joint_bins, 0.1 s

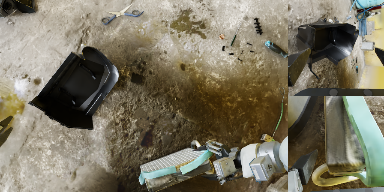R joints 13 13 -101 104 14 15 -36, 188 -247 186, -18 54 -82, 95 31 0, 83. L joints -26 -42 162 -111 165 -32 83, 320 297 268, 80 -41 -44, 28 -39 87, 100. Camera 306 8 878, 14 -11 -98, -1 -99 11

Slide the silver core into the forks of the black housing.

128 129 128 134 127 118 130 236 128 128 128 128 128 128 128 255
